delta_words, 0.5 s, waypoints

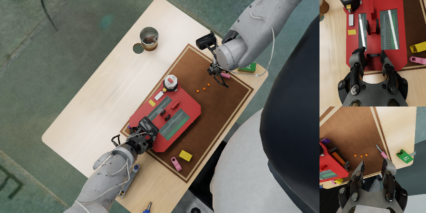R 222 1009 322, -3 99 10, 88 -2 47, 50. L -35 1029 91, 47 66 58, 71 11 -70, 39. Camera 1109, 0 98 17, 100 0 0

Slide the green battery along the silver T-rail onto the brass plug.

R right 90 down 27 away 26 tipnear 2 ccw 34 tipright 2 close 1 L right 0 close 39
